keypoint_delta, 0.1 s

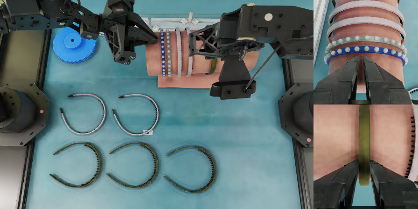R 133 483 276, 1 94 34, -100 3 -6, 12. L -20 479 301, 84 53 5, 5 1 -100, 0. Camera 690, -2 96 26, 100 2 0

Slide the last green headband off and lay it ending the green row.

R540496502487500501510499502 L499509500495506497496506497
